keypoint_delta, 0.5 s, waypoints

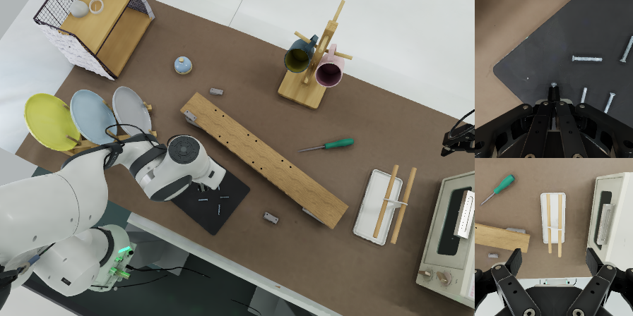R 490 598 148, 2 100 -7, 91 -5 -41, 88. L -118 964 181, 0 100 0, 24 0 -97, 3. Camera 979, 0 97 25, 100 0 0

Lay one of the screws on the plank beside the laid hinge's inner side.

L495439538503500507498500495
